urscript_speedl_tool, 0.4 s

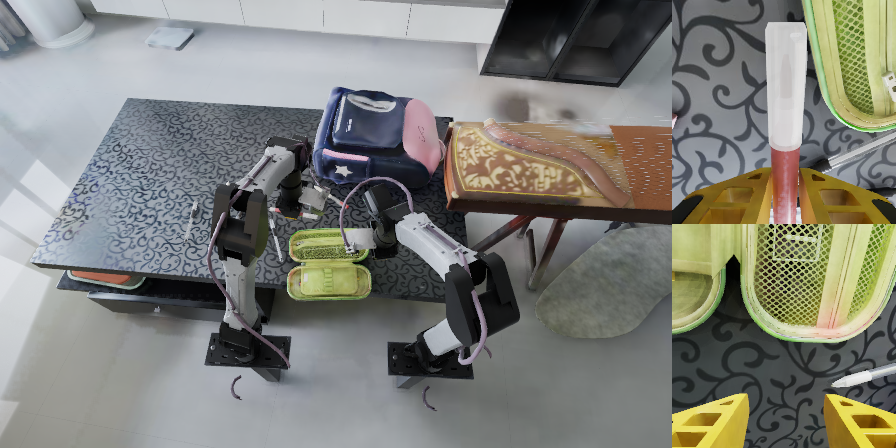R 108 852 447, -8 96 25, -15 -26 95, 39. L -125 852 555, -2 100 -7, -21 -7 -98, 12. Camera 936, 0 86 52, 100 1 0

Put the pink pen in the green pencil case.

speedl(in_tool([-0.116, 0.090, 0.023, 0.23, -0.01, -0.16]), a=5) # right
rq_move(153) # right
speedl(in_tool([0.085, 0.104, -0.020, -0.02, 0.00, -0.14]), a=5) # left
rq_move(255) # left
